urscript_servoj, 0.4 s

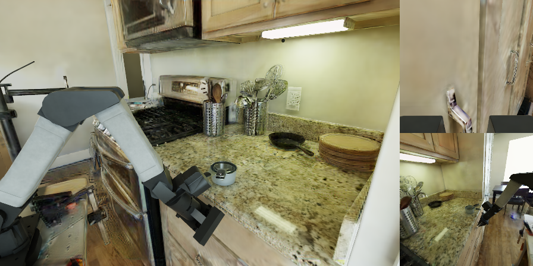R joints -15 130 63 10 -15 69, 456 -33 -108, 57 11 -81, -80 -15 -58, 10. Camera 222 -498 361, 45 83 -33, 87 -48 -3
servoj([-0.2538, 2.2647, 1.0934, 0.1725, -0.2572, 1.2020])
rq_move(222)

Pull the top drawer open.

servoj([-0.3298, 2.1025, 0.8913, 0.0590, -0.2387, 1.0933])
rq_move(255)
